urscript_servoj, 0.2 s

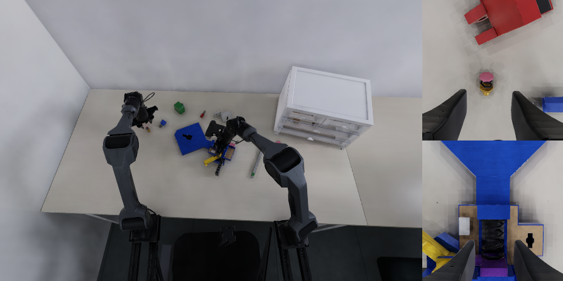R joints 27 122 -90 13 48 -43, 370 -1 65, 11 27 -96, 94 -35 1, 33. L joints 4 131 -103 4 62 -37, 471 370 63, 9 8 -99, 69 -72 1, 39. Camera -93 13 992, 46 2 -89, 3 -100 -1
servoj([0.4736, 2.1357, -1.5642, 0.2341, 0.8299, -0.7551]) # right
rq_move(169) # right
servoj([0.0623, 2.2781, -1.7995, 0.0628, 1.0772, -0.6529]) # left
rq_move(155) # left

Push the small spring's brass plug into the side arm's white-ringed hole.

servoj([0.4666, 2.1378, -1.5619, 0.2341, 0.8516, -0.7610]) # right
rq_move(153) # left
